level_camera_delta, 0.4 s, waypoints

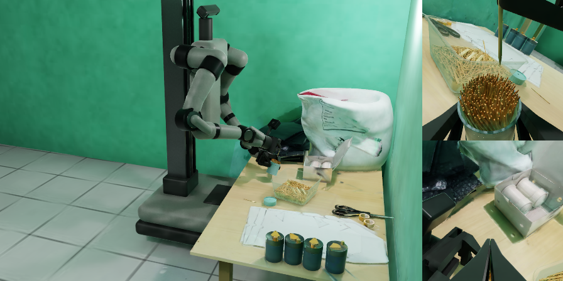R 309 690 1798, 70 46 55, 63 -1 -78, 1. L 289 780 1789, 25 5 -97, -88 -40 -24, 48. Base. Camera 848, 0 34 94, 100 0 0

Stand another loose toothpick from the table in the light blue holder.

R499506506505503498499 L500500500500500500493
